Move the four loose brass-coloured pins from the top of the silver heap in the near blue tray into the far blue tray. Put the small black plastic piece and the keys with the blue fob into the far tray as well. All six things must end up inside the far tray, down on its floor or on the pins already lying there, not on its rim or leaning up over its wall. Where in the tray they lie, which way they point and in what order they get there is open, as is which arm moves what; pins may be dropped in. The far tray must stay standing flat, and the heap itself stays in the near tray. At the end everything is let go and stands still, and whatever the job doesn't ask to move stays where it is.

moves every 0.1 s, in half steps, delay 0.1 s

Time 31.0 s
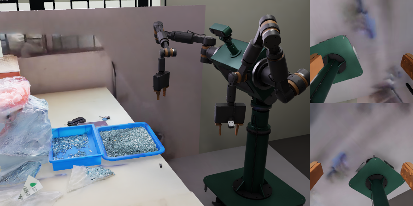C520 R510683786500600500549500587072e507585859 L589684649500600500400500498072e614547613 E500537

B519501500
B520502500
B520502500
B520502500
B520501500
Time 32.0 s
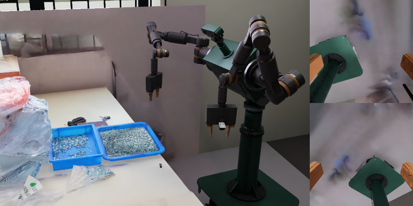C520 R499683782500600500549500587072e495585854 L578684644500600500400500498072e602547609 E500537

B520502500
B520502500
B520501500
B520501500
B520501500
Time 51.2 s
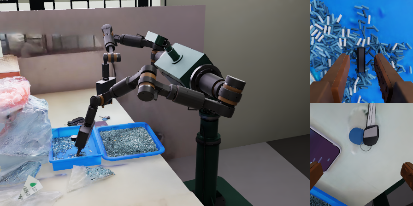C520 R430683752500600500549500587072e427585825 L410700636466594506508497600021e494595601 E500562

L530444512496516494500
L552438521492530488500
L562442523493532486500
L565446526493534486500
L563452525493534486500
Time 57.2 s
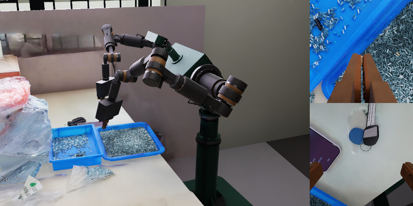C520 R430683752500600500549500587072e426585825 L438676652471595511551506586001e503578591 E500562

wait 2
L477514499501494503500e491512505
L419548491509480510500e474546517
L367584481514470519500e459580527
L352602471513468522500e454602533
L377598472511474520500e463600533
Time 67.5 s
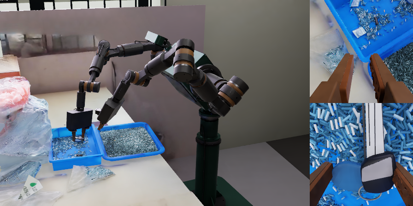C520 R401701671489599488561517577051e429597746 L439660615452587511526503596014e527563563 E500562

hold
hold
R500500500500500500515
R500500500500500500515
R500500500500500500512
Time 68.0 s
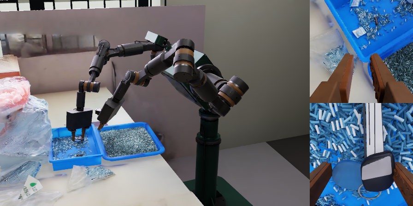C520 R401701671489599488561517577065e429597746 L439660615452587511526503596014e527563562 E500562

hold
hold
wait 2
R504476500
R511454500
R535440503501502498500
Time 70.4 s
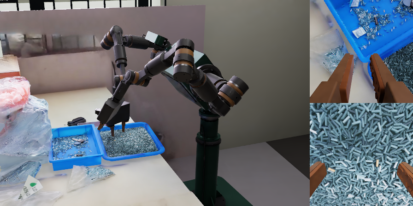C520 R457697679500600500568499573065e447575737 L439660615452587511527503596014e526563563 E500562

R507502505
hold
hold
hold
hold
R500502500500500500460
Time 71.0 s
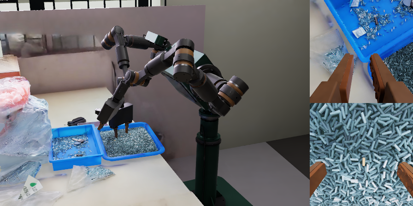C520 R457698679500600500568500574065e448575736 L439660615452587511527503596014e526563563 E500562

R500504500500500500460
R500506500500500500460
R499506502501498498470
R501504503501498498482
R502506501498498499493
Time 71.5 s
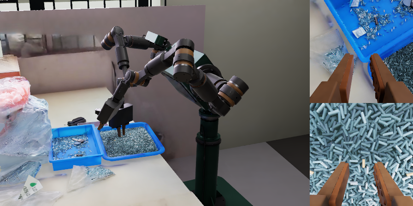C520 R457698679501600500567499574019e447576736 L439660615452587511527503596014e526563563 E500562

R500506500
R499504502
R499504502
R500504500
R500504500
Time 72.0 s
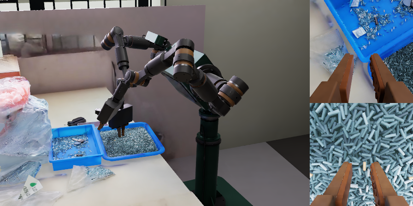C520 R457699679501600500567500574016e447576736 L439660615452587511527503596014e526563563 E500562

R500506500
R500506500
R500504500
R502504501
R500506500
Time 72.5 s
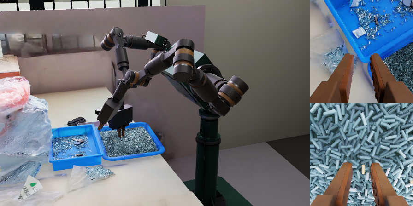C520 R457700679501600500567500574016e447577736 L439660615451587511527503596014e526563563 E500562

R500500500
R500500500
R500502500
R500498500
hold
R500502500500500500485
R500502500500500500485
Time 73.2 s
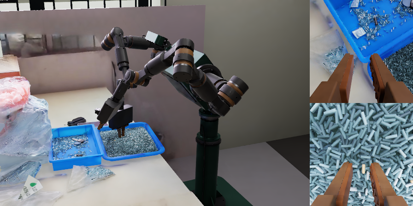C520 R457700679501600499567500574007e447577736 L439660615451587511527503596014e526563563 E500562

R502502501500500500494
hold
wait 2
R493478497
R486458492
R460442476496484505500
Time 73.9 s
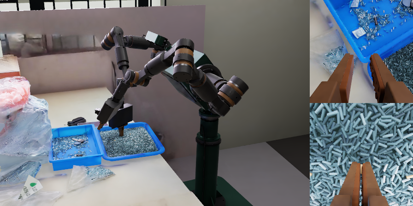C520 R456696679501600500567500574001e447575737 L439660615451587511527503596014e526563563 E500562

R441434466494468510500
R432432460491468512500
R430436459491468512500
R430440459493466512500
R430438459493466512500
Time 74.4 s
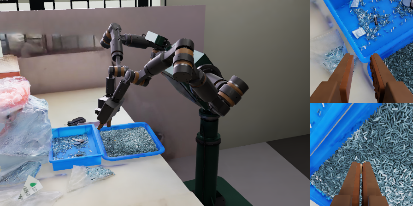C520 R438678668491599492539511591001e444573743 L439660615451587511527503596014e526563563 E500562

R436442461491468512500
R439446465491468512500
R467472480496482505500
R493494495e508492497
Re510490496
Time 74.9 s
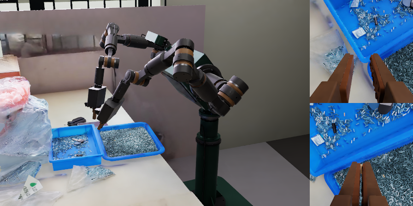C520 R426668662487598485519517597001e442572745 L439660615451587511527503596014e526563563 E500562

hold
hold
hold
hold
hold
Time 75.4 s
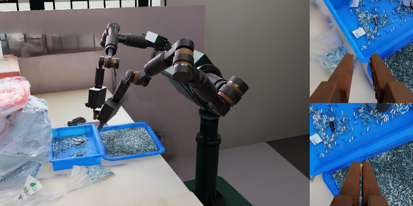C520 R426668662487598485518517597001e442576743 L439660615451587511527503596014e526563563 E500562

R476538484496500500500e490528487
R427622456490500503500e474590462
R402686448487500506500e469638447
R432658466491498505500e480618460
R476574490e493554484
R499516497
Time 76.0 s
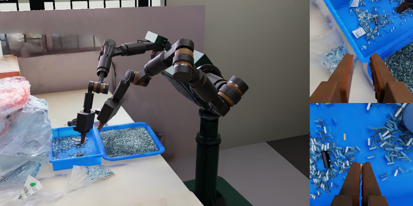C520 R410699653484596477516526595001e438594736 L439660615452587511527503596014e526563563 E500562

hold
hold
hold
R498498499500500500514
R500496500500500500514
R506476502500500500508
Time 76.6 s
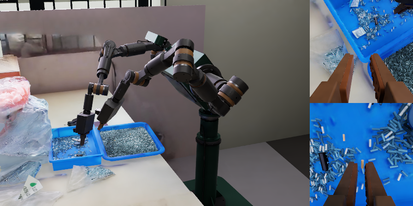C520 R409698652483596477516526595014e438593736 L439660615452587511527503596014e526563563 E500562

R509456504
R532442513506486496500
R554436521514474493500
R565438521514470491500
R569444521514470491500
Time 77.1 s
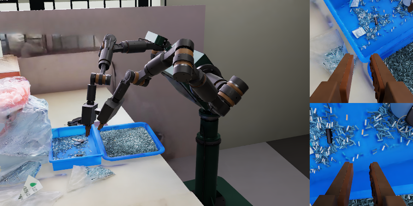C520 R421684657491598483501517598014e439586739 L439660615452587511527503596014e526563563 E500562

R566450522514470491500
R562452518514470491500e525466491
R532474511509484495500e522476487
R506490500
hold
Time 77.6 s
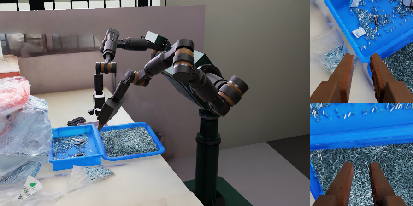C520 R433675661500600492483508598014e442581738 L439660615452587511527503596014e526563563 E500562

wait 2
R530550510505492498500e498524488
R596638534516476493500e496562468
R618652545517472490500e497572464
R565576526509484493500e498538482
R512514507
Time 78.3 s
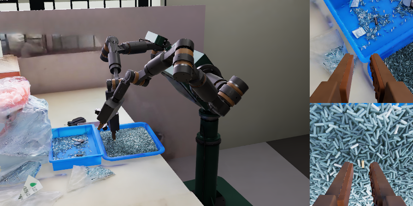C520 R450698667505600501469500595014e441589734 L439660615452587511527503596014e526563563 E500562

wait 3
R500502500
hold
R500504500500498500500
R500506500
R499506502500498500500
R499504502
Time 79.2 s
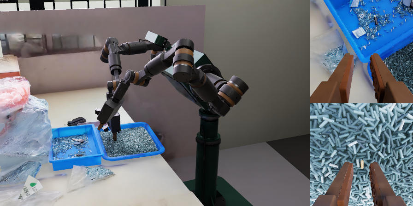C520 R449699667505600502468500595014e441590734 L439660615452587511527503596014e526563563 E500562

R500504500
R500506500
R500506500
R500506500
R500506500
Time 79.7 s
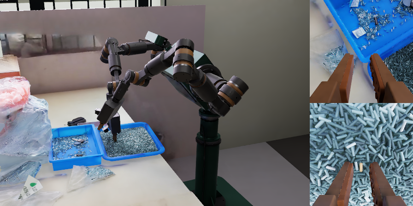C520 R449700667505600502468500595014e441591733 L439660615452587511527503596014e526563563 E500562

R500506500
R500506500
R500500500
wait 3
R500502500500500500486
R500502500500500500486
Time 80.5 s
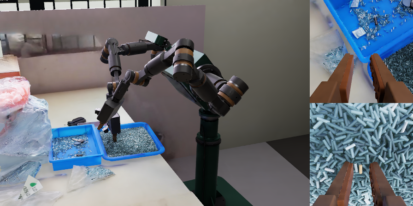C520 R449700667505600501468501595006e441591733 L439660615451587511527503596014e526563563 E500562

R499502502500500500494
R500500500
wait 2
R494478498
R486456497
R459434484489492511500
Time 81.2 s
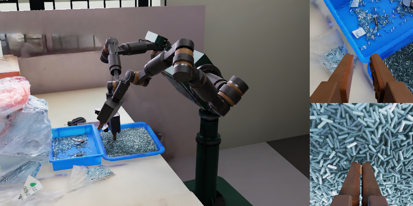C520 R446694666503600500466501594001e441586736 L439660615451587511527503596014e526563563 E500562

R439422476478484522500
R435426479478484523500
R435432480478484523500
R465464490488490513500e510462517
R492490499e510482502
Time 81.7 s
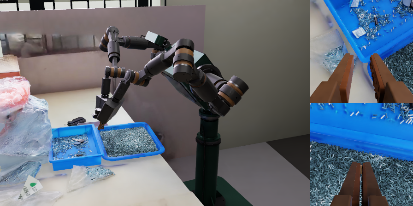C520 R433679662488598483455509589001e441576742 L439660615452587511527503596014e526563563 E500562

hold
hold
hold
R482510491495500502500e494510500
R436536470488502508500e477540497
R392566457482502512500e461576495
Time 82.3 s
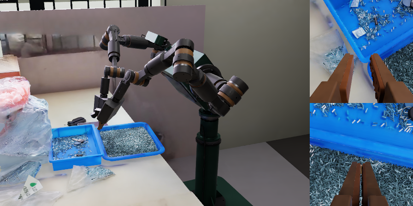C520 R427682658485597479453511588001e440579742 L439660615451587511527503596014e526563563 E500562

R377584457480500513500e458592498
R392586474484498513500e463590500
R433562490492498510500e478562502
R475528499e491526501
R496506500
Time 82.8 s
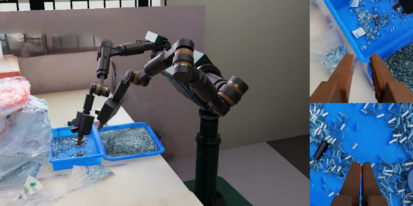C520 R405699652476592468451517585001e433595742 L439660615451587511527503596014e526563563 E500562

hold
hold
hold
R501498498500500500515
R503498499500500500515
R507474503500500500508
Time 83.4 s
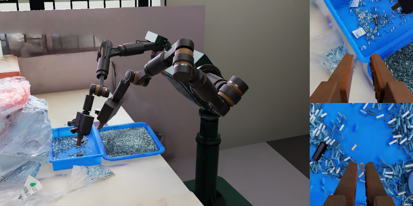C520 R405699652476591467451517585015e433594743 L439660615451587511527503596014e526563563 E500562

R512452507
R539436522508486497500
R565430537517472494500
R568434536518470492500
R568444534518470492500
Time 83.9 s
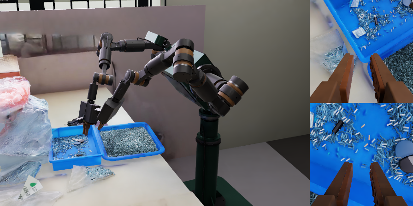C520 R417683658484595474438511578015e433585747 L439660615452587511527503596014e526563563 E500562

R538470517510484497500
R508492501e510484497
Re506490496
hold
hold
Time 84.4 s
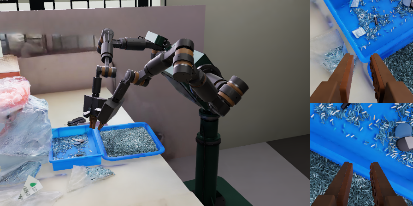C520 R422680661487597478433508574015e435581748 L439660615452587511527503596014e526563563 E500562

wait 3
R524510505503494499500e501500498
R580534521510480496500e509496488
R642560550520464493500e518492477
R674572582526456493500e524492473
R671570605527456491500e526490472
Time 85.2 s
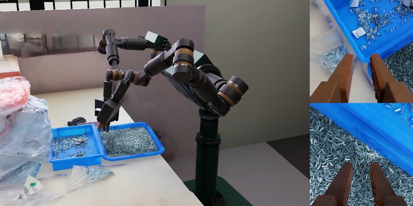C520 R448691671495599489418503557015e437580745 L439660615452587511527503596014e526563563 E500562

R641554606525464491500e522492477
R584532575517478496500e515496484
R531512530505492498500e507498494
R506502507
hold
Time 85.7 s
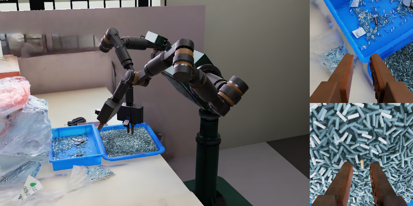C520 R468698687501600500409500542015e441579741 L439660615452587511527503596014e526563563 E500562

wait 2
R500502500500496500500
R500504500500494500500
R500506500500494500500
R501506498500492500500
R501506498502492501500
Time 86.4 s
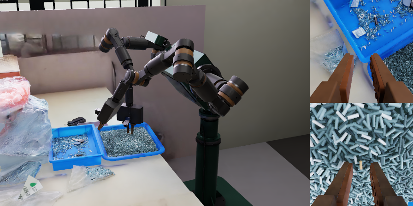C520 R468699687500600501407500537015e441579741 L439660615452587511527503596014e526563563 E500562

hold
R500504500
R500504500
R500504500
R500506500
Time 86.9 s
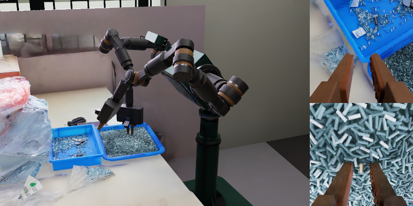C520 R468700687500600501407500536015e441580740 L439660615452587511527503596014e526563563 E500562

R500506500
R500504500
R500500500
hold
hold
R500498500
R499496502
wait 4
R502502501500500500485
R500502500500500500485
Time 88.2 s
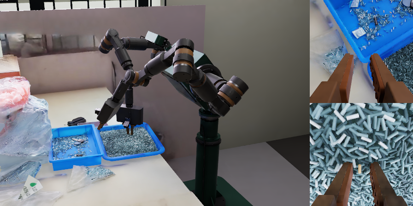C520 R468700687500600501407500536004e441580741 L439660615451587511527503596014e526563563 E500562

R500500500500500500494
hold
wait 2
R493478495
R486454492
R463436479486500509500
